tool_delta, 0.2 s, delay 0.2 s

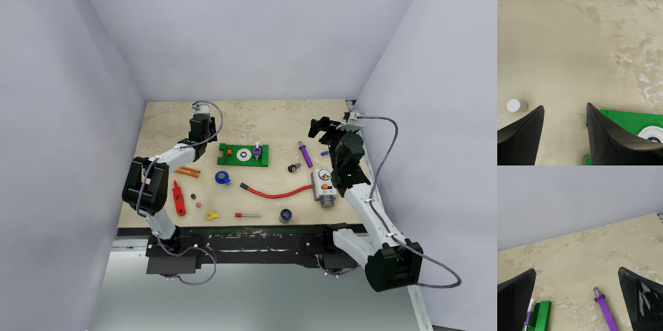R 269 658 532, 1 1 100, 96 28 -1, 88. L -187 838 634, 0 48 87, 100 -3 2, 44. Camera 966, -1 88 48, 100 1 0

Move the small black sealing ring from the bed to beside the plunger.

R500500500 L506576476473502517501
